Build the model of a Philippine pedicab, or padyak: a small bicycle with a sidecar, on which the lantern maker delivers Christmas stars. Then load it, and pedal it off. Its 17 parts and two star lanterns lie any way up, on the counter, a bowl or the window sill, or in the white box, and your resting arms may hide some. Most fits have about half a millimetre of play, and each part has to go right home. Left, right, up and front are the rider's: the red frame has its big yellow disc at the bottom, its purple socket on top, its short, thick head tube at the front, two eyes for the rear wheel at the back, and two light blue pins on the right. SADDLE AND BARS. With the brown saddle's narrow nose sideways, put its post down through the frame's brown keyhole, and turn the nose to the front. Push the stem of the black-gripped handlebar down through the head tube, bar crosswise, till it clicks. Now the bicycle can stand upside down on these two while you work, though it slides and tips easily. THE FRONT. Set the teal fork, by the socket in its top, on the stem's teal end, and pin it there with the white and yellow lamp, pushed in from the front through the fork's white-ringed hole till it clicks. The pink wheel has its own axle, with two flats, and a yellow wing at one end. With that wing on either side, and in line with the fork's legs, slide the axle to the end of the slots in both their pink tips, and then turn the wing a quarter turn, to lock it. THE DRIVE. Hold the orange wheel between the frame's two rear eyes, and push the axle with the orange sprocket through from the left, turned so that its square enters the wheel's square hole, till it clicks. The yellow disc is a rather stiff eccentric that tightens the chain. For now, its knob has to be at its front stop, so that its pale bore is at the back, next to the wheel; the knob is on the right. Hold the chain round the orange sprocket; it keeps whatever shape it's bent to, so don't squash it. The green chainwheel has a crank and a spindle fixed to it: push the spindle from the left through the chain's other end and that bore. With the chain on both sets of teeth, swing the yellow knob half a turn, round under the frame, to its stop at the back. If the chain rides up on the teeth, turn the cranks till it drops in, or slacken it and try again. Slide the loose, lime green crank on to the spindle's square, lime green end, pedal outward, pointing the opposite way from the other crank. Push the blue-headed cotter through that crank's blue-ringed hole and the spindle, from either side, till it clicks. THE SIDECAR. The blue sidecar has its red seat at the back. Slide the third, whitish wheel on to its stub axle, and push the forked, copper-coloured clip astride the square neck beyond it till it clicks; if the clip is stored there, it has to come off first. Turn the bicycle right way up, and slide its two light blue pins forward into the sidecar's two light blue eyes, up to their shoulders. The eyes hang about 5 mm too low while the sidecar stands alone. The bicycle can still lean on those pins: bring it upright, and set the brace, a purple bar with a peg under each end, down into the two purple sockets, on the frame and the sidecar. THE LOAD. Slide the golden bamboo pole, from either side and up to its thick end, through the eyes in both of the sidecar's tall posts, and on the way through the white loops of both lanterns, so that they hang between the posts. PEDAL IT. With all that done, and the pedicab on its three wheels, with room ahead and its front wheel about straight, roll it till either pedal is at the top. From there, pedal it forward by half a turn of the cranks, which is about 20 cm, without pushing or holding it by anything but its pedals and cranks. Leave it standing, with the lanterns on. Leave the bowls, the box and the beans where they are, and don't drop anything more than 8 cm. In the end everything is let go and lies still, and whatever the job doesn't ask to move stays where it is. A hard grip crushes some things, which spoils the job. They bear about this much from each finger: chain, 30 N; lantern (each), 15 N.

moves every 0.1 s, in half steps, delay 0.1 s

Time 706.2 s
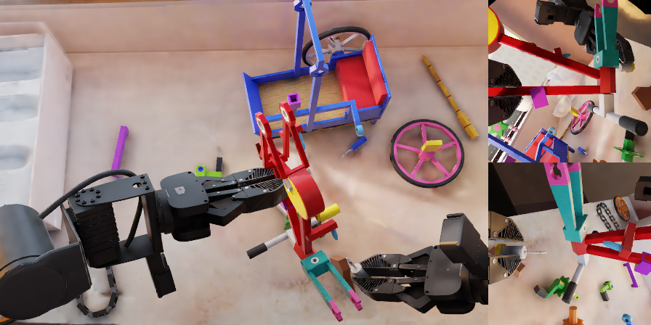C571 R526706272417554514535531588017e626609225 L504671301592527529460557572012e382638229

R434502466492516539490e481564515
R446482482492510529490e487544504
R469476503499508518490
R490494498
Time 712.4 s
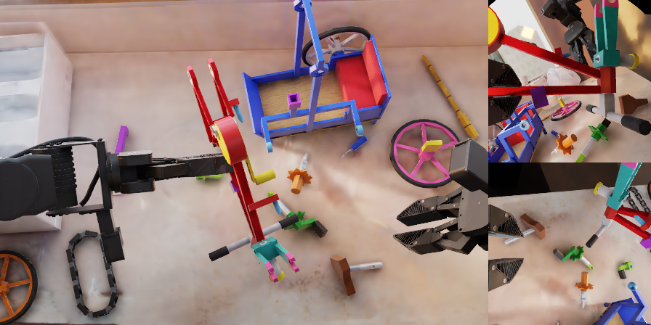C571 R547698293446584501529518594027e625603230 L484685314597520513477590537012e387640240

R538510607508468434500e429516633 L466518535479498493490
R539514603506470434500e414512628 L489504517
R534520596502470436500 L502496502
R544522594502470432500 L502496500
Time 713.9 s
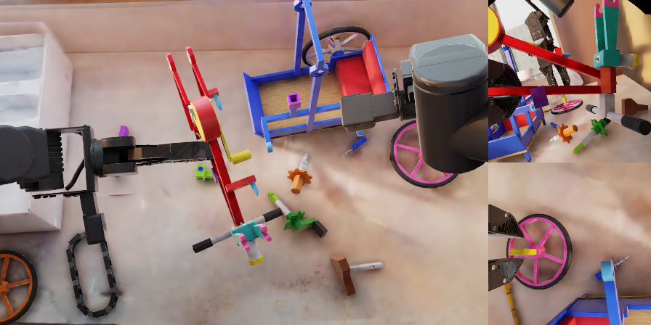C571 R565708328526597502497499600028e593604272 L478689320598517511481595525012e392640248

hold
R502512500
R504522501
R504522499
R502512498
R502510498
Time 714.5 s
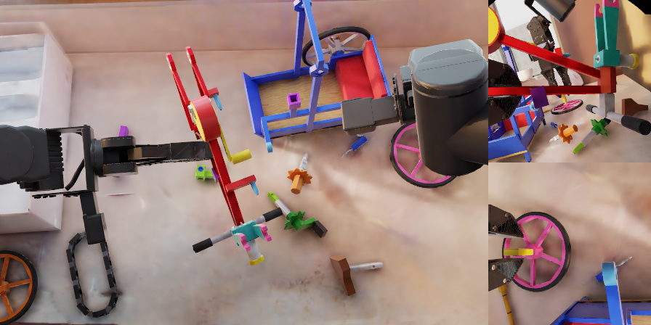C571 R566712328526597502497499600028e593606272 L478689320598517511481595525012e392640248

R504512501
R504514501
R504514501
R502514500
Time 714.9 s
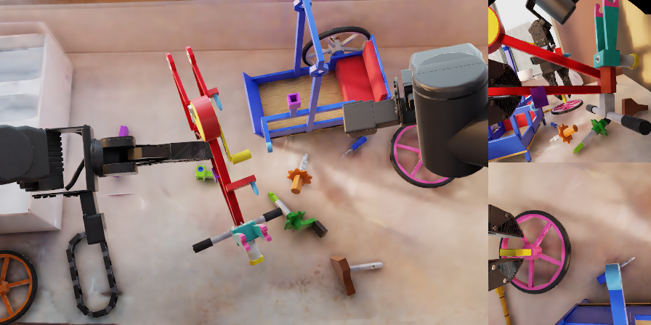C571 R567714328526597502497499600028e593607272 L478689320598517511481595525012e392640248

R500508500500500500472
R498502500500500500472
R500498502500500500481
R500498500500500500491
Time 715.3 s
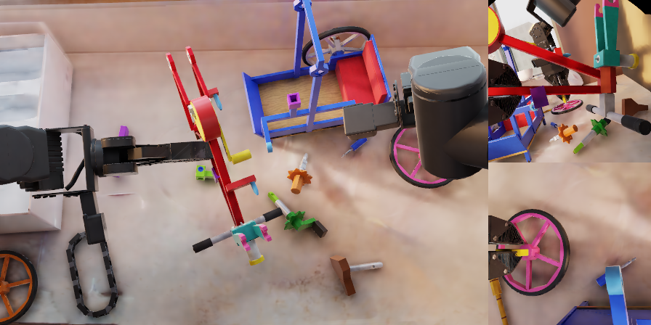C571 R567716328526597502497499600009e593607272 L478689320598517511481595525012e392640248

R500498500500500500491
R500498500500500500491
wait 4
R496458497499500504491
R491418493499498508491
R463392478500492528491
R436386458499484546491
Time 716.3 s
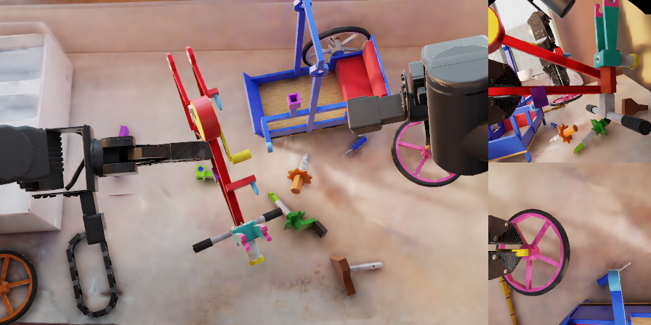C571 R565706325520598500495501600009e598603268 L478689320598517511481595525012e392640248

R429382449499482557491
R428386444501482559491
R426390440501484561491
R423396436499482562491
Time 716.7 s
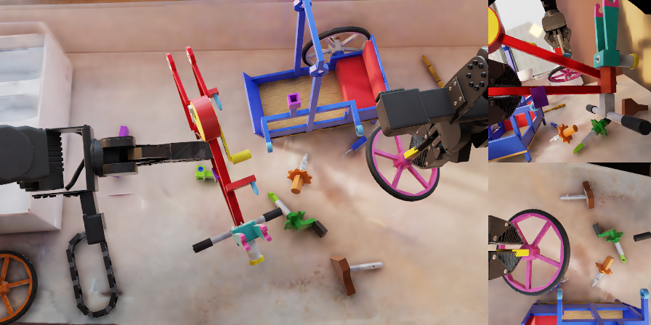C571 R549683313480598498482498598009e615596252 L478689320598517511481595525012e392640248

R423402434498480564491
R422410429498480566491
R416418428497480570491
R412426426497480572491
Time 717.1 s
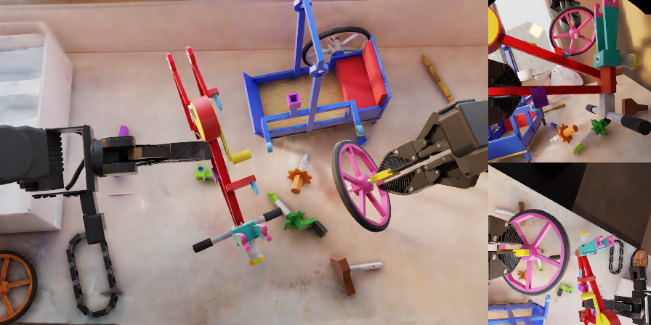C571 R531662297436576489469488594009e624597237 L478689320598517511481595525012e392640248

R408442425495480572491
R404454425493478572491
R410484440492478564491
R418510455492482553491e454590562
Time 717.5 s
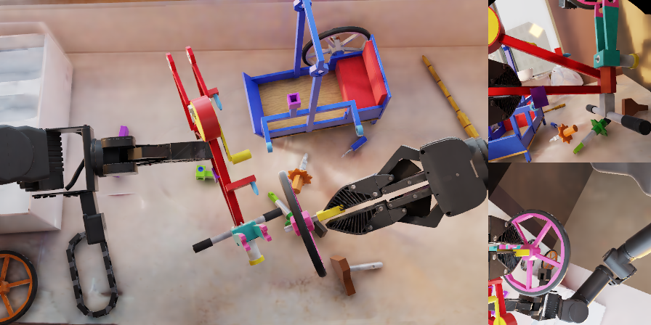C571 R509648281408528473465468588009e622606238 L478689320598517511481595525012e392640248

R446544486492490529491e457582546
R472564510495498509491
R485568522
R485566522
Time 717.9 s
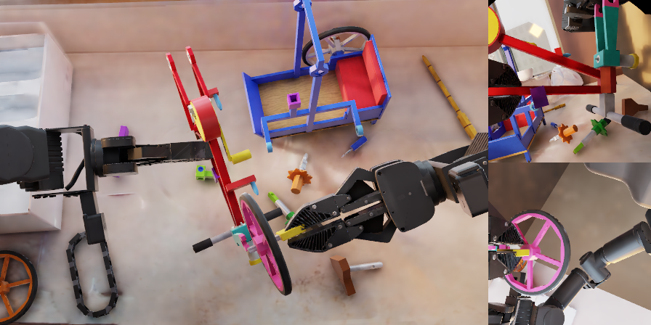C571 R501659281407516468464467587009e615618247 L478689320598517511481595525012e392640248

R490540513
R495514503
hold
hold
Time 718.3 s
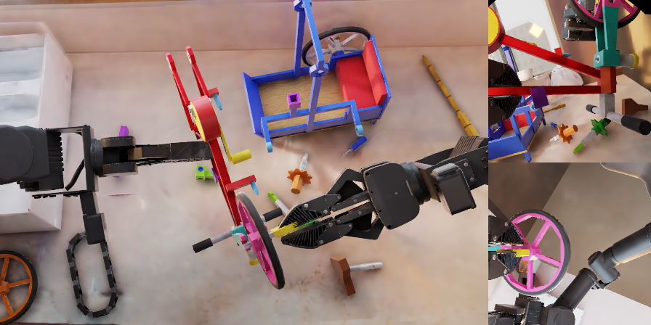C571 R500664282406516468465467588009e611622249 L478689320598517511481595525012e392640248

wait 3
R500502502
R497508504
R497510504
R497512504502500498491
R497512504
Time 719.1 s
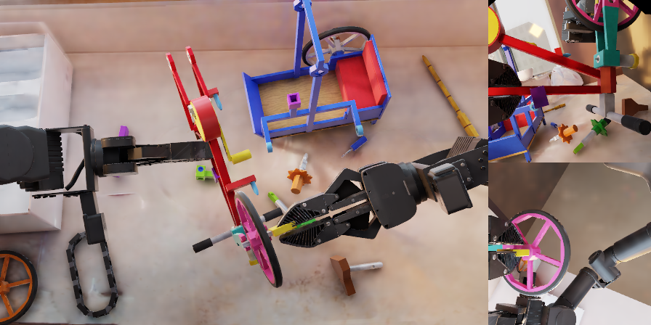C571 R499666283407516469465467588009e610624250 L478689320598517511481595525012e392640248

R497512506
R497514506
R497514504
R498512502
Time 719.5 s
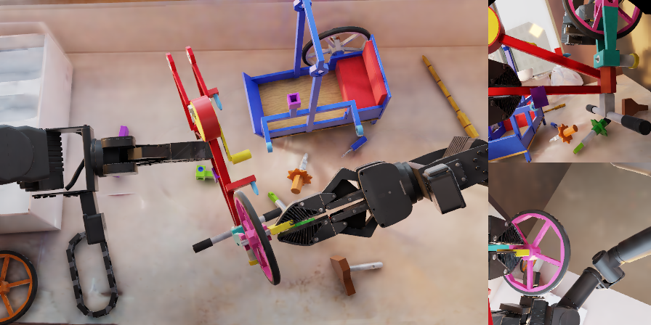C571 R499668284406517469465467588009e609625251 L478689320598517511481595525012e392640248

R498512502
R497514504
R497512504
R500506502
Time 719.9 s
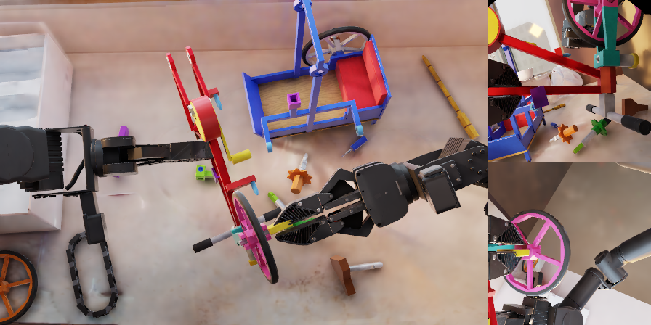C571 R498670285406516469465467588009e608626251 L478689320598517511481595525012e392640248

hold
hold
hold
R500500500519502507491
R500498500540504516491
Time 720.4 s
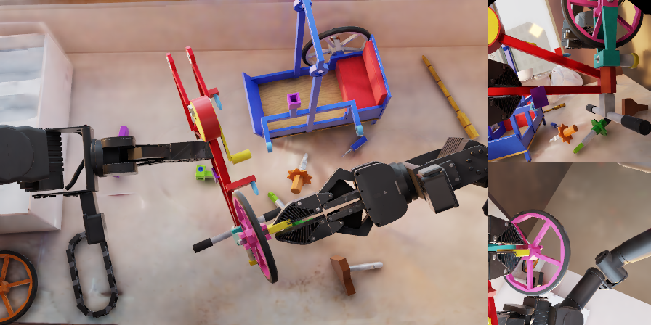C571 R498671285406517469465463586009e607627251 L478689320598517511481595525012e392640248

R502498502545504521491
R501498504545504521491
R499500504543504521491
R499498506543506521491
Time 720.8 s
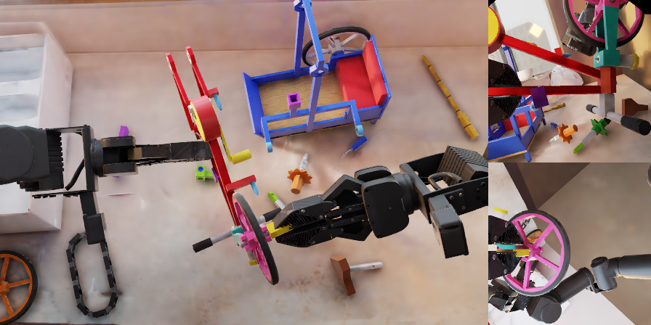C571 R498670285403511477476429566009e605633250 L478689320598517511481595525012e392640248

R499496506545506521491
R501496506545506523491
R499494508545506523491
R499494508545506523491
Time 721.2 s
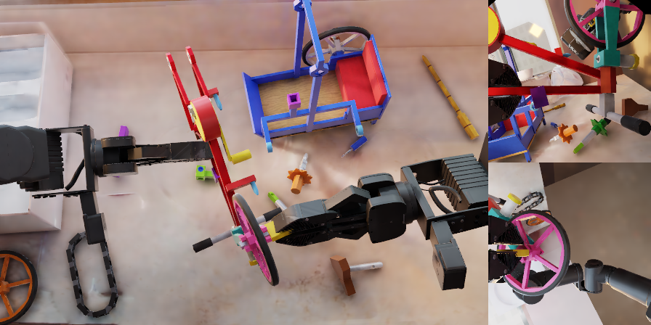C571 R498670284402503482491408538009e601640246 L478689320598517511481595525012e392640248

R499492508545508523491
R499492506545508521491
R499492504547506521491
R499492504547506521491
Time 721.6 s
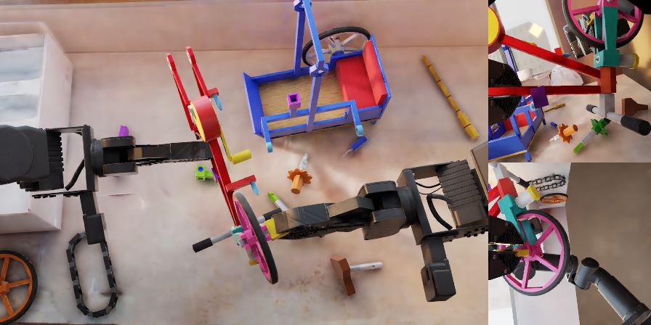C571 R498670285401494485505400509009e599647241 L478689320598517511481595525012e392640248

R498492500547504521491
R498494498547504521491
R499496496524502512491
R499500494
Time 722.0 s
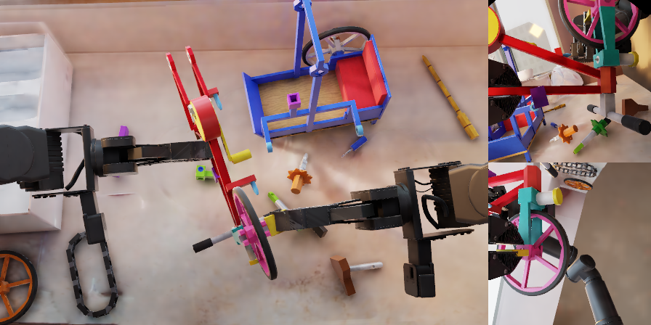C571 R498669286402484485519405475009e599649237 L478689320598517511481595525012e392640248

hold
hold
hold
hold
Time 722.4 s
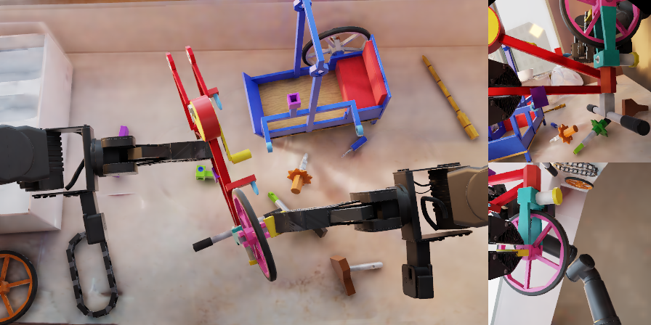C571 R498669286402484485519405476009e599650236 L478689320598517511481595525012e392640248

R500500498500500500514
R500498500502500500512
R500500500502500500509
hold
hold
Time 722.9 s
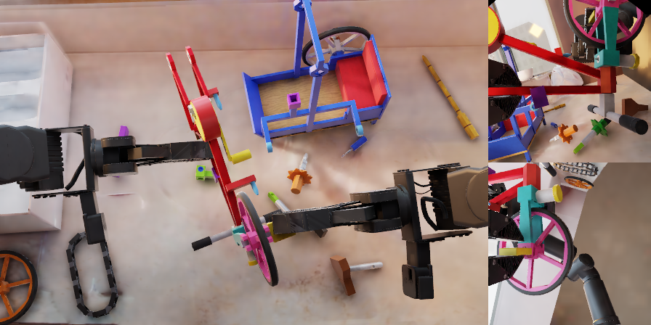C571 R498669285403484485520405475019e599649236 L478689320598517511481595525012e392640248

hold
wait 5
R538506506 L492454513501498492490
R575514511 L482408526502496484490
R561528509505510497500 L476380539507494483490
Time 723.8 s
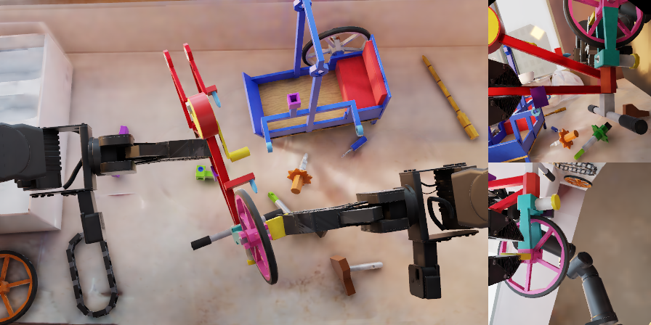C571 R503669286403482484521406475019e600648236 L477684321598514511484596524013e391639248

R531540497509514495500 L478374537505494481487
R513538482509514497500 L479374533505494481484
R504528484510516500500 L475388531502492484484
R500528484510516500518 L475386529503492482485
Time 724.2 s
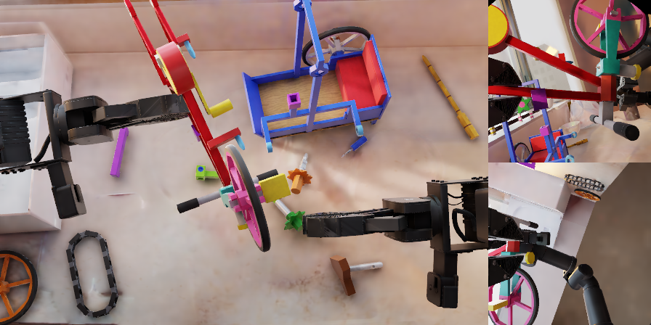C571 R509676285401485494516408465020e606647228 L472656328599499517497597526014e388634248

R501526482510516500518 L474386526503494482487
R501526482509516497513 L474386526503492482488
R499526482509516497505 L471384528501490482488
R497524481508516499500 L472386524501490482488
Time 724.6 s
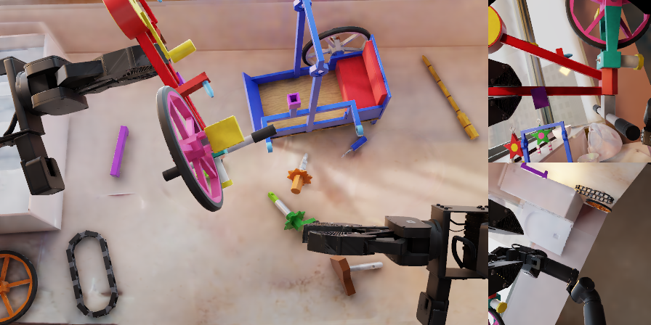C571 R509681282401486504511411456037e608647219 L467633334596485522509596526012e385630248

R497522481508518499500 L472386522501490480490
R496522483508518499500 L470388524499490480490
R496520483508516499500 L470388522497490479490
R494518485506518499500 L468386523495486477490
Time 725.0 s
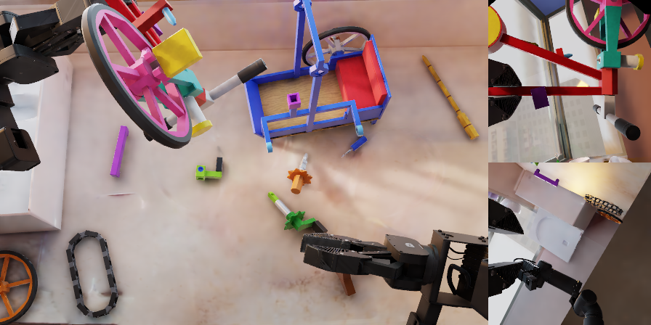C571 R508684279402486514505414449037e608648211 L462612338592473528520595526012e383627247

R492516487506518499500 L468388521493486477490
R492516487506518499500 L468394521490484474490
R493516491506518499500 L468394523488482472490
R493514491506518501500 L470406526480480471490
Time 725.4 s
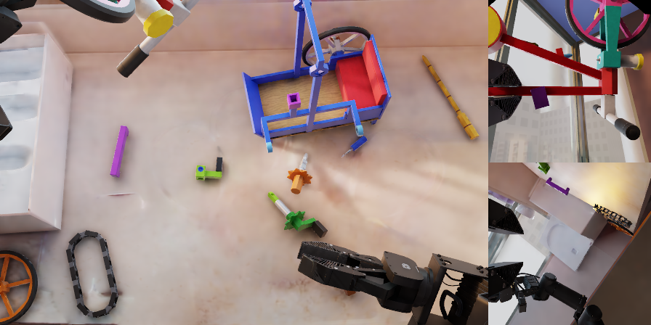C571 R507688277404486526497417444037e608649203 L456588343581458541536591523012e379624243

R493512493506518501500e479514454 L473418528473478467490
R492512497504520499500 L490466523466476469490
R493510503504520499500 L505506519462478472490e482494457
R493508505506520499500 L527558508457484479490e489502464
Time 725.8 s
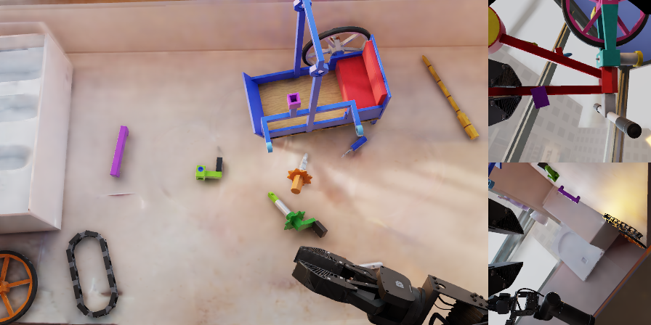C571 R505690276409485539488420441037e603651195 L450576351557453567556582510012e374620235

R493508509506520499500 L538584500454486483490
R494508513504520501500 L547604487457490489490
R495508517502520498500 L550606479462492494490
R480504525502516498500 L548608475468496497490
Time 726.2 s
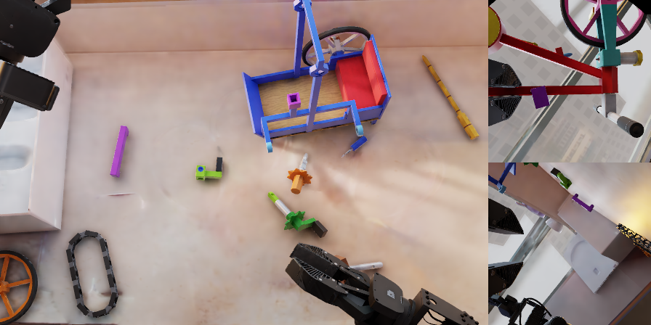C571 R504692279415484551478423440037e598654190 L457596351545473585564576490012e373622230

R465496533502512500500 L550604467472500498490
R476496525 L546604465472500500490
R493498509 L546602463471500502490
R501502504 L543598456473500502490e514538490
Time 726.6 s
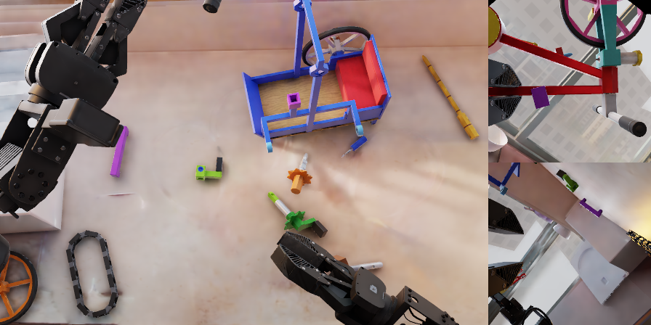C571 R499691283418483554476424440037e594657189 L465616345544489589565573477012e374625229

L542596452475502502490e514538488
L542594452477502503490
L540594451477502503490
L539592443477504503490
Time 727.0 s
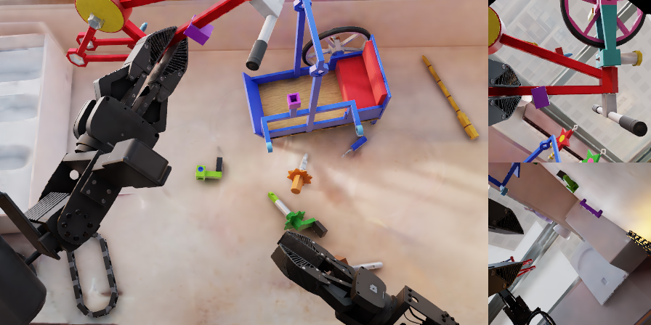C571 R499691283418484555475424440037e594657189 L473638336544508590563568463012e377632227

L534590436477506505490
L535590432477506507490
L532590434477504507490
L533586432477506505490
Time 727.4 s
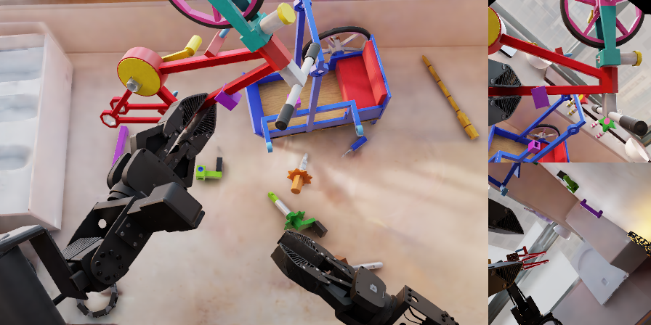C571 R499691283418484555475424440037e594657189 L480661321546528584559562448012e379636225

L531584432479506505490
L524582425479506507490
L521580416477508507490
L519576414479508507490
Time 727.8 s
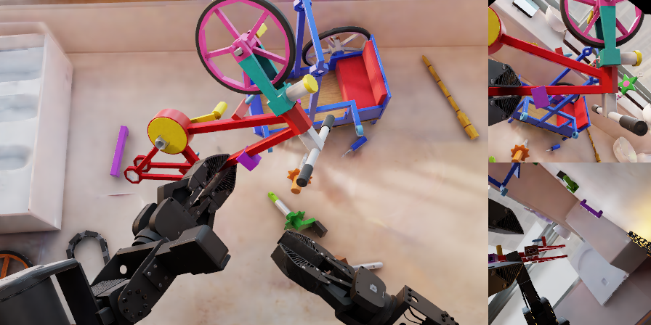C571 R499691283418484555475424440037e594657189 L484677308547542577554556437012e381639222

L517576414479508507490e508516475
L517576414477506507490
L519576414477506507490
L514542450488506502490
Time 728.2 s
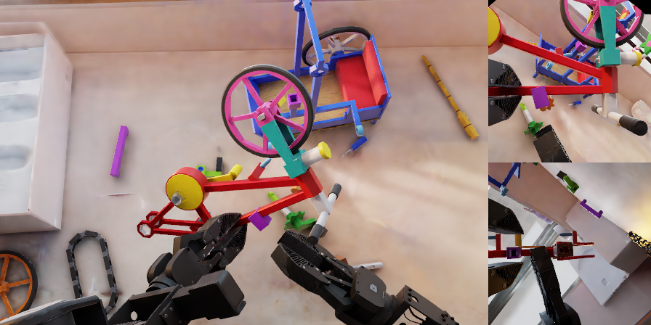C571 R499691283418484555475424440037e594657189 L486693290547558567548547426012e382642218

L506510487
L501496504
L501496504
L501496504
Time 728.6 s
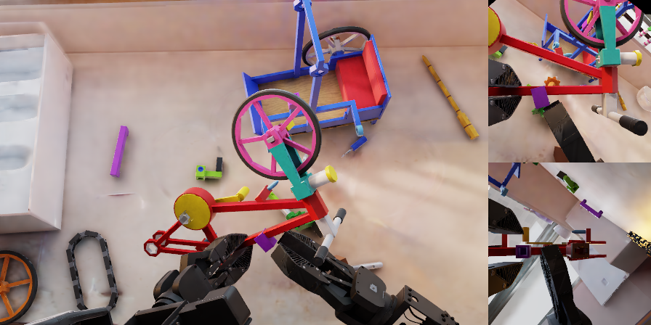C571 R499691283418484555475424440037e594657189 L488697285548561563546544423012e382643217

L501496504
hold
hold
hold
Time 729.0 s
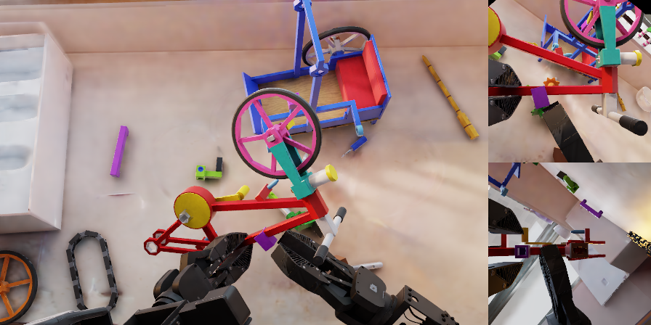C571 R499691283418484555475424440037e594657189 L488697286548560564546544423012e382643217

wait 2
R489500504500500498500
R480500509501502496500
R476496509
R484494502
R488496502
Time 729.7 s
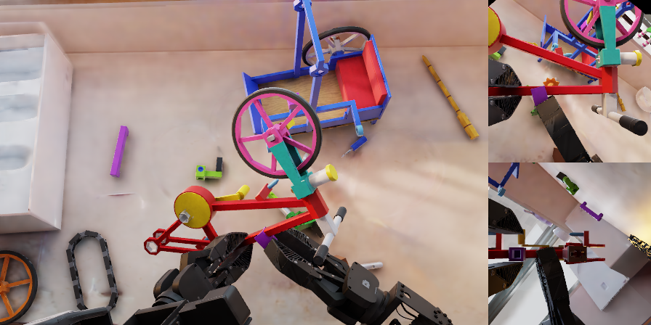C571 R497691285418485556473424441037e592658190 L488697286548560564546545423012e382643217

R487498504
R485496506
R485498504
R483498504
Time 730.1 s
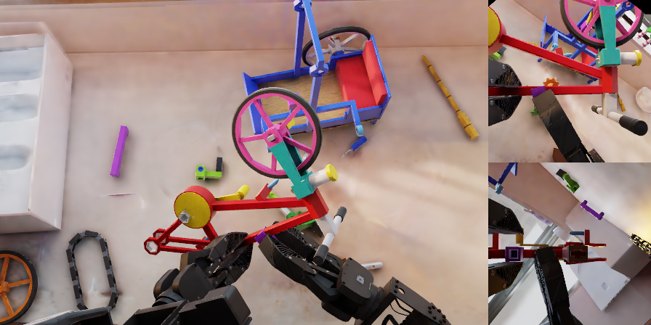C571 R494691287418485556473424440037e591659191 L488697286548560564546545423012e382643217

R490500502
R494500499502498498462
R497500495502498498462
R499500496500500500473
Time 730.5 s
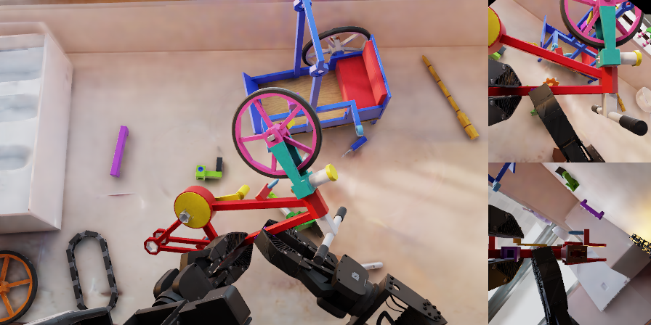C571 R493691287418485555473425440022e590660192 L488697286548560564546545423012e382643217

R498500498500500500482
R498500498500500500482
R498500498500500500482
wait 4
L500500500500500500520
L500500500500500500520
L498500498500500502517
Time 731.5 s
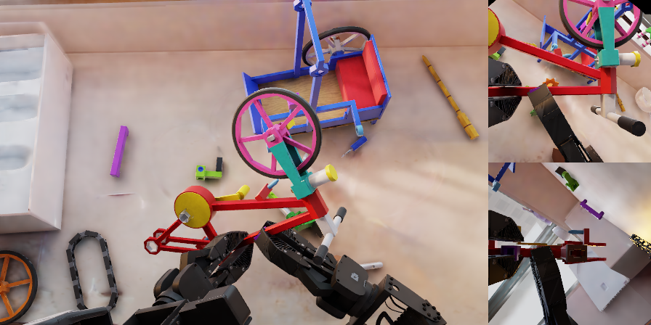C571 R493691287418486555473425440018e590660192 L488696287549559564546545424024e382643217

R502494502 L497506495498500502507
R501494504 L499506496
R502494502 L497508495
R502494502 L497508495
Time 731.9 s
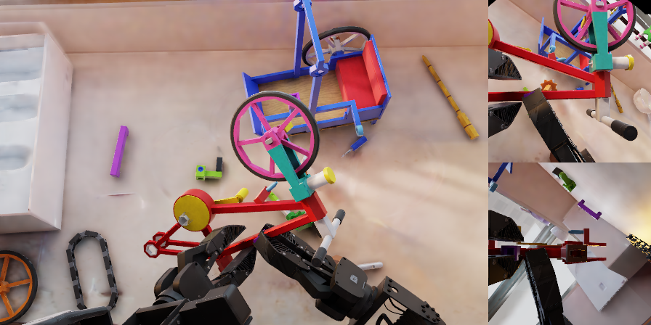C571 R493691287418486555473425440018e590660191 L488696286549559564546545424031e382643217

R502496502 L498506498
R502496502 L498504498
hold
hold
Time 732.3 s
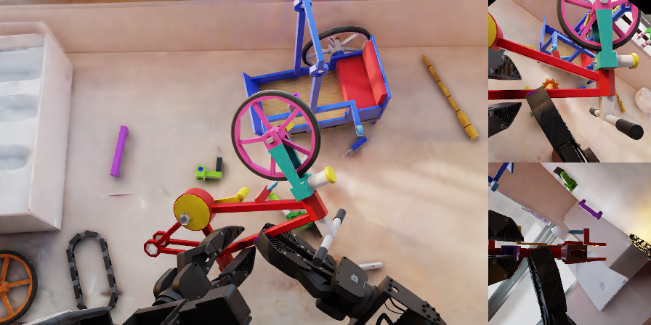C571 R493691287418485555473425440018e590660191 L488696286548560564546545423031e381640217

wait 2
L486480474502504502500
L470462447502508502500
L488476446505526509500
L509502455508544515500
R493468533497500481490 L524516465505548517500
